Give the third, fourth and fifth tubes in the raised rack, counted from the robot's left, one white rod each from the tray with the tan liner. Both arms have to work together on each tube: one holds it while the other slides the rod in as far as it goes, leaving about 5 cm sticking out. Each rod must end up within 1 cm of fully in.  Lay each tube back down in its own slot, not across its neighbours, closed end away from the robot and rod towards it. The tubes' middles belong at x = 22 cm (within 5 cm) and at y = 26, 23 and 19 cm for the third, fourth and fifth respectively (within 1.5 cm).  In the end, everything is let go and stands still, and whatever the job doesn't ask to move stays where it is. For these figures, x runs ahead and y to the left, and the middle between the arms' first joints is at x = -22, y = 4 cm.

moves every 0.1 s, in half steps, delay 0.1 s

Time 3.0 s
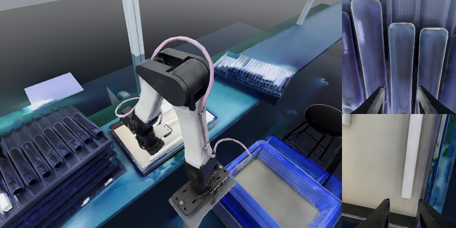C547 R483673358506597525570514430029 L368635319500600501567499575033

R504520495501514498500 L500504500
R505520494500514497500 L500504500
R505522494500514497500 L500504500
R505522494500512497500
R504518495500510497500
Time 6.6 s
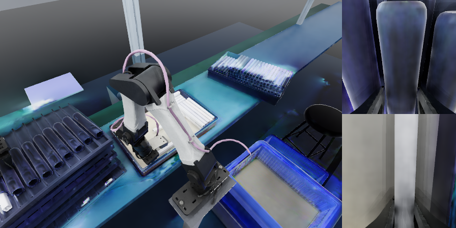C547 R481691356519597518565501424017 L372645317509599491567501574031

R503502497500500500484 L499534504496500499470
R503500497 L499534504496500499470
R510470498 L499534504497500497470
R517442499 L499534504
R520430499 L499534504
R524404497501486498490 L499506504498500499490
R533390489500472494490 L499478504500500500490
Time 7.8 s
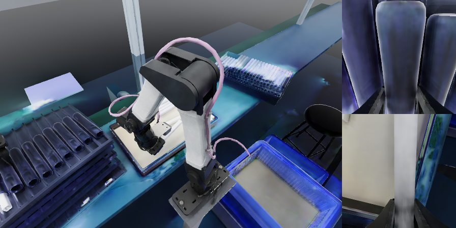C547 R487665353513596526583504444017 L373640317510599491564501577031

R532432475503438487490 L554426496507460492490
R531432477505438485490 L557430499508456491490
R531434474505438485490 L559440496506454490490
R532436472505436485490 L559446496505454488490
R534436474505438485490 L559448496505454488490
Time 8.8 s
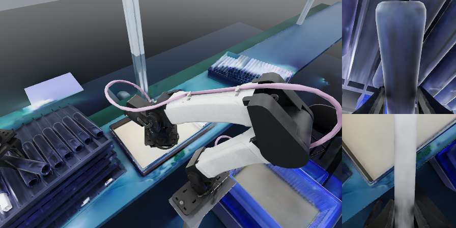C547 R496639344498593537599497512017 L391630317524597500520495598031

R503450476505436494490 L552450508511452491490
R494462476505436497490 L547450509509454492490
R488468477506436500490 L546452511509458492490
R483472477506436502490 L547458509508466494490
R477476477505434504490 L552464508510474495490
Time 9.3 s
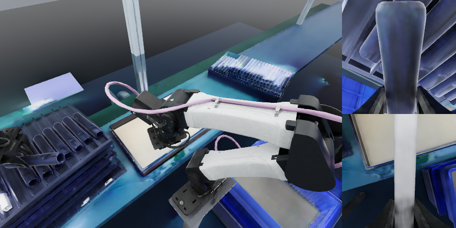C547 R497633340488592538589493545017 L400627317527596507496494600030

R474480478506434505490 L539466507508482497490
R473484476506434505490 L520468507508488499490
R471488475506434508490 L506468508510492501490
R470492474505434507490 L502470504507494501490
R470496474505434507490 L503470503507494501490
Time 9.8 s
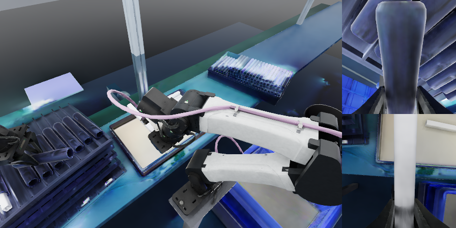C547 R495629336474590535567491573017 L405626318528596509492493599030

R467498474506434508490 L504470501507496501490
R466496475506434511490 L503472500507496501490
R462494477507434514490 L503480500
R459490477507434517490 L501490498
R456488478508432518490
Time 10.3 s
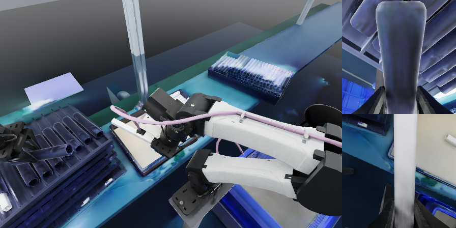C547 R493631332465590525538489592017 L406622318527595514490489599030

R453486475508432518490
R450486475510430519490 L500504497
R443484474507434519490 L500504497
R439482476506442518490 L500504497
R443482480506454518490
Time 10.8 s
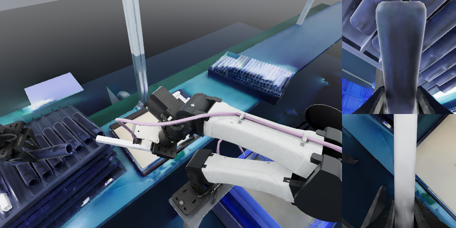C547 R488631329457589513505488599017 L406622318527595514489489599031

R445474487506468521490
R446468492506478521490
R447468494504486520490
R447466497504490520490
R451464502503494521490
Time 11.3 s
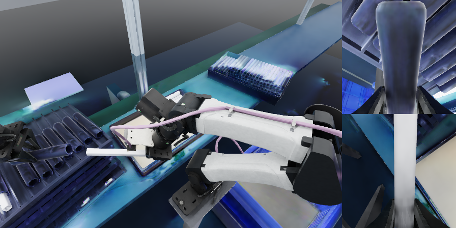C547 R484632326456590508491487599017 L406622318527595513489489599031

R451462505503498521490
R454464505503498521490
R458466503504498520490
R465468504504498520490
R469468505503498518490
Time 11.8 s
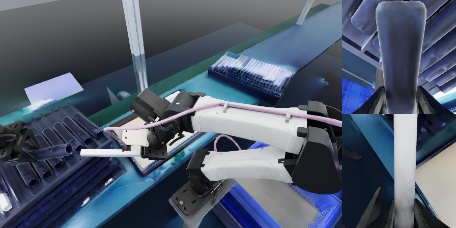C547 R481631326455589508491487599017 L406622318527595513489489599031

R470468503501498520490
R470468503501498520490
R470470503501498520490
R475474502501498517490
R482482500499498513490
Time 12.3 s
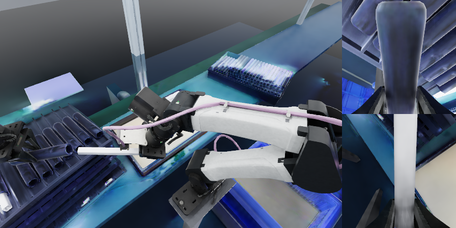C547 R479629326452587509491485598017 L406622318527595513489489599031

R490490496499498507490
R496494499
hold
hold
hold
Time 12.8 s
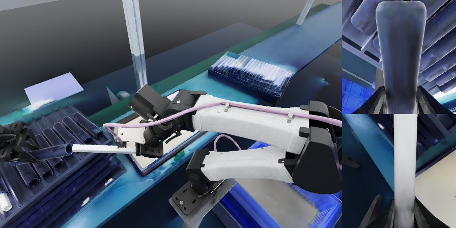C547 R477627326448585508490486598017 L406622318527595513489489599031

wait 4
L507498504500504500490
L516498506500506500490
L522498508500508500490
L526496510500510500490
L523490510502508501490
L516482506505506504490
L507472501509502505490
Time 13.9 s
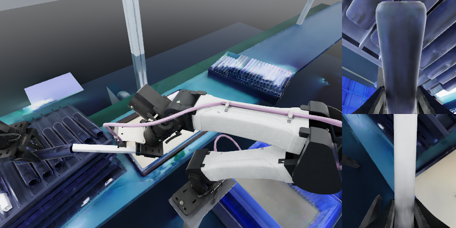C547 R477627326448585508491486599017 L409623319528595511492490599031

L501460498512500508490
L498448496516500509490
L497436497519500511490
L495442496515498516490
L494454495508496518490
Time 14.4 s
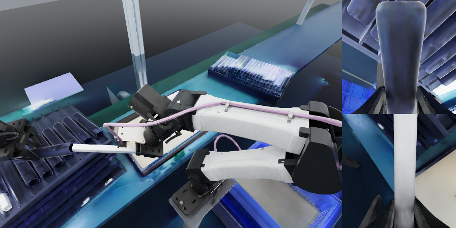C547 R477627326448585508490485598018 L409618318525595516493486599031

R504504498 L495458493506494524490
R504506498 L498458493505492528490
R503504500 L502454494504492532490
R501504498 L504450498505492534490
R501504498 L502454501505492534490
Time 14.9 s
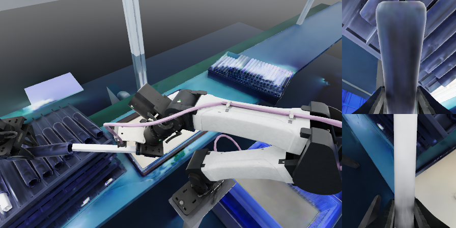C547 R477627326448585508490485598018 L409615316512598514492487599031

L503458503507490532490
L505460507509492532490
L506464508509492532490
L508472509509494529490
R496500499 L511480509510494528490
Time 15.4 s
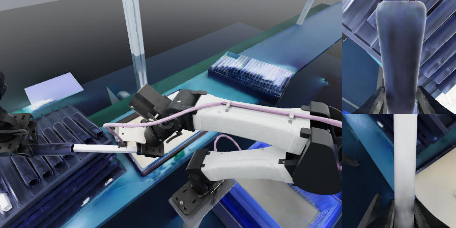C547 R478627326450586509491485598017 L410612316495599513491487599031

R494498500 L508482509510494519490
R490494499 L509480511512496516490
R486490501499500507490 L512478513512498513490
R487492499499500507490 L512478513511498512490
R486490501499498507490 L514480512512500508490
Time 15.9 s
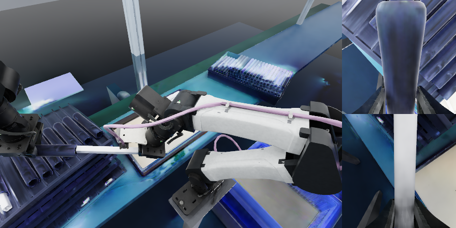C547 R479628326452587508491486599017 L411612316486598512491487599031

R486490501499498507490 L515484510512502505490
R487490499500498506490 L515484510511502502490
R487490499502498507490 L515482513511502502490
R489488501502498507490 L515482513510502501490
R489488501502498507490 L515482513510504501490
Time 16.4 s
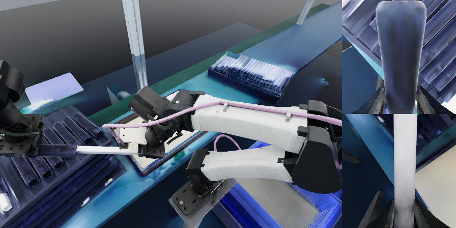C547 R479629326452587508492487599017 L411612316484598512490486599031

R489490501502498507490 L515482513510504501490
R489490501502498507490 L516482512510504501490
R490490502502498507490 L516482512510504501490
R492492501500498506490 L515486510510502498490
R493494499 L515494510507502495490
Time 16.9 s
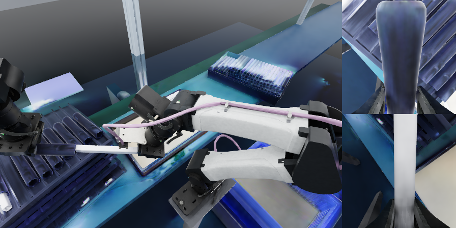C547 R478628327450586509492486599017 L411610317481597514491484598031

R494496498 L516500509504502493490
R494498498 L515502507504502493490
R496498499 L515502507504504493490
R496498499 L516502506502504491490
R495496496 L515502505501504493490
R495496496 L514502502501502493490
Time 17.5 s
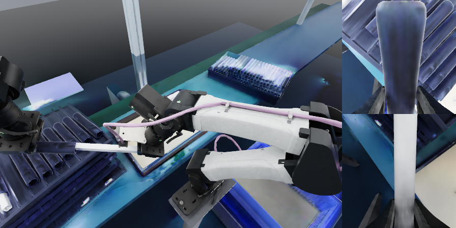C547 R478628327450586509493485599017 L411610317480597516491482598031

R495496496 L514502502501502493490
R495496496 L514502502501502493490
R495496496 L514502502501502493490
R495496496 L514502502501502493490
R495496496 L514502502501502493490
R495496496 L514502502501502493490
R495496496 L514502502501502493490
R495496496 L514502502501502493490
R495496496 L503500500499504492490
R495496496 L493498499499506492490
R495496496 L484496497499506492490
R495496496 L477494496498506493490
R497496497 L473492498498504496490
R503500497 L470492498
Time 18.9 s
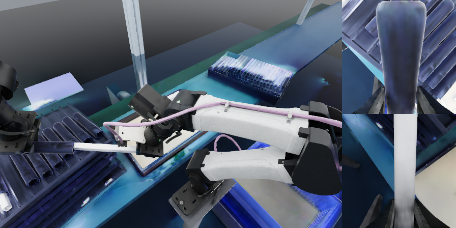C547 R477627327448585508493486599017 L410609317484597517492481598031

R507502498 L466498497497502497490
R510506498 L459502496497502497490
R517512496 L459514499495500490490
R522518496500502494490 L459524499493500486490
R522518496500502494490 L457536500493500481490
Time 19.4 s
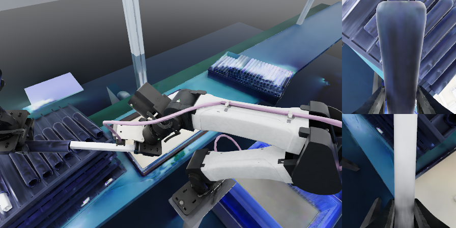C547 R476626327446584508491485598017 L408609317494598519492481598031

R522520496498504493490 L456544499491502477490
R524526500499506489490 L450548496490502478490
R524526500499506489490 L449550495488500477490
R526526501498506487490 L447550494489500480490
R526528501498506487490 L444546491489500482490
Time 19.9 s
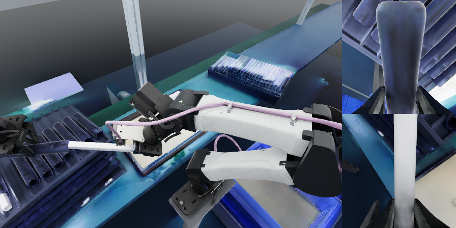C547 R475625326443582507490484598017 L408617319520596517491485598031

R527528500498506487490 L443536490490498494490
R528528501499508486490 L451528486491498498490
R529528504499510483490 L459524480490500499490
R524522505500508484490 L464520477489500504490
R522516506499508489490 L466520475485498508490
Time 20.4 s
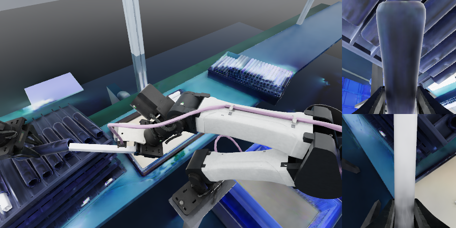C547 R476626326444583507490485598017 L408621321533593518490484598030

R515510505499506492490 L468516472484498512490
R510508504500506494490 L471516472485498514490
R503502503 L472516471484496515490
L471516469484496515490
L464514469484494515490
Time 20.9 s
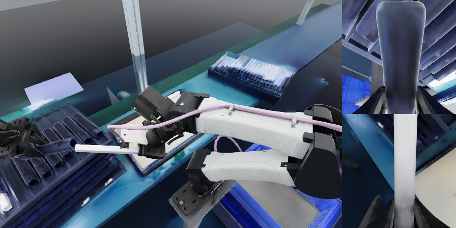C547 R479628326448585509492485599017 L410621322534592518491484598030

R496496502 L462512467484494515490
R494496500 L462512467484494515490
R494496500 L462512467484494515490
R496496502 L462512467484496515490
R496496502 L465512467484496515490
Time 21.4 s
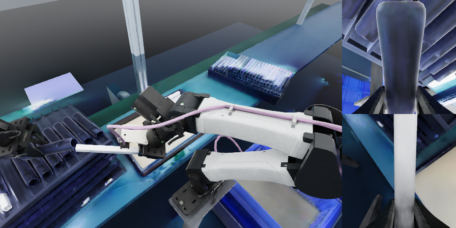C547 R479628326448585509492485599017 L410621322534592518490485598031

R496496502 L468510470487498515490
R496498502 L470510477488498514490
R497498500 L475506483492498512490
L485504490496500507490
L493502496
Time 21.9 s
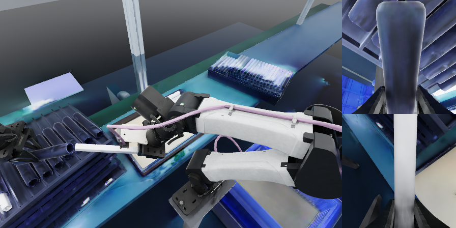C547 R478628326448585509493485599017 L406623318529595513489490599031

hold
hold
hold
hold
hold
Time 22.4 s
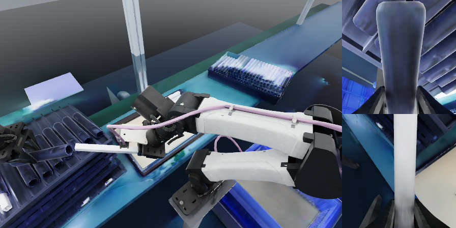C547 R478628326448585509493485599018 L406623318528595512489491599031

hold
L500498503
L502498504
L502498504
L502498504
L508496509502502501490
L514494517504506501490
L520496520503508500490
L524498521502508501490
L527498521502510501490
L524498521502510501490
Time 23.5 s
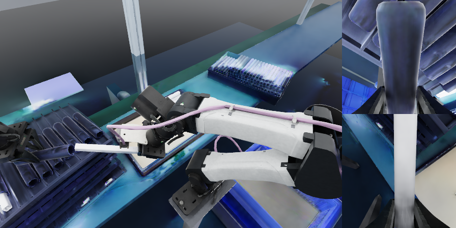C547 R478628326448585509492485599018 L409623319528595511493491599031

L515490516504506501490
L508484512506502502490
L502472510509500505490
L499462507513500506490
L496452505515498507490
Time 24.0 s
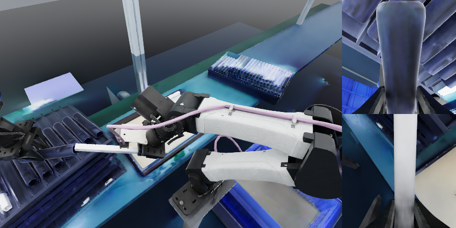C547 R478628326448585509492485599018 L411621319527595512495489599031

L493450502515498507490
R503502500 L496462499509496511490
R507506501 L496470499505494512490
R510508501498502493490 L500472497501492517490
R511510502498502493490 L503474497500490521490
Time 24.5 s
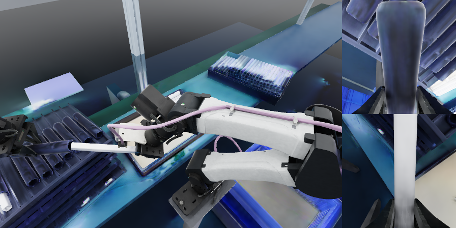C547 R476626326444582508491485598018 L409615319520596518495483598031

R514510502499502492490 L505474497497490524490
R513510501498502493490 L507472498499488526490
R511508499498502493490 L508472499499488526490
R510508501500502494490 L510472501502488525490
R507508501 L511476502503488524490
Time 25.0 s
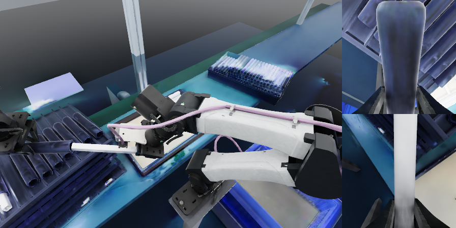C547 R477627326445583507491485599018 L410612318502599516494485599031

R507506501 L515478505504488522490
R504504501 L515486507506490521490
R503504503 L516494509504492520490
L513494509505492512490
R496498502 L515494510505494510490
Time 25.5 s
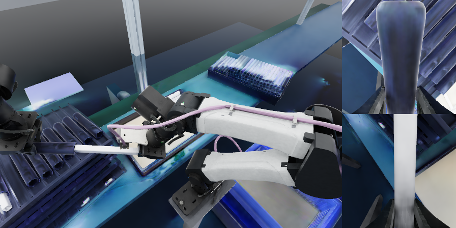C547 R479628325449585508491486599018 L412611317488598515493485599031

R492496501 L516492512505496510490
R492496501 L515492510505496507490
R490496499500498506490 L516494509
R490494499500498506490 L518498507504500498490
R490494499500498506490 L516498509
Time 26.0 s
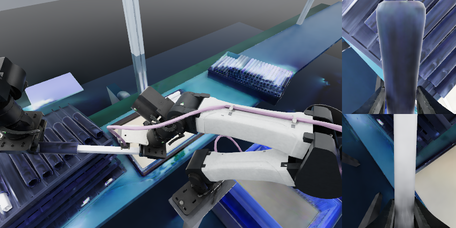C547 R480628326450586509492485599018 L413611318484598514492484598031

R489492501500498506490 L516496509
R489492501500498506490 L515496510
R490492499 L513496509
R493494499 L512496508
R496494499 L510496506
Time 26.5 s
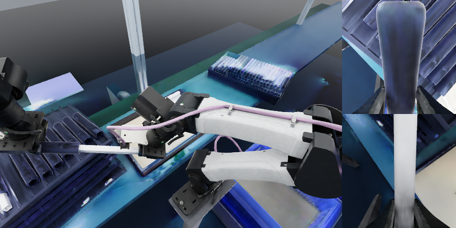C547 R479628326448585509492485598018 L414611318485598515493484598031

R496496499 L506496505
R497496497 L503496505
L502498504
L500498503
L499498504
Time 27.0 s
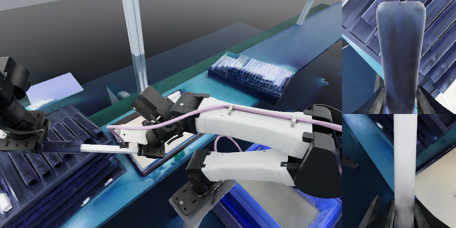C547 R478628326448585509492484598018 L415611318485598516493483598031

L499498504
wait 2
R487492502499504504490 L503500503
R473484506502506507490 L506502502501500496490
R454478505502506510490 L507504501
R438470504505506510490 L507504501498502499490
R421464503505504510490 L510502501
R408460502505504512490 L516502500500502497490
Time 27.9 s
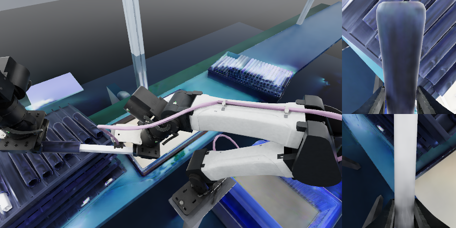C547 R473627325449586508493486599018 L413610318482597515492483598031

R402458500504504514490 L519502503500502497490
R401458498504504514490 L519500503
R431466501505504512490 L514500502
R438470502505504510490 L507498501500500500490
R446474501503504508490 L503498503
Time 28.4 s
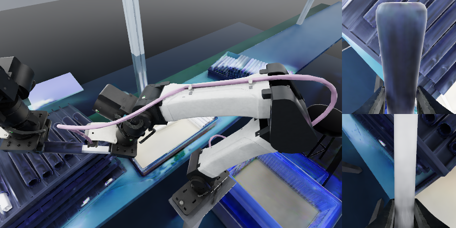C547 R460624324449586507492487599017 L415610318482597515492484598030

R442472500505502507490 L503496503500500503490
R458478503505502507490
R463482503505502507490 L499496502
R466482502505502507490 L496496502502500504490
R465482501503502505490 L496494502
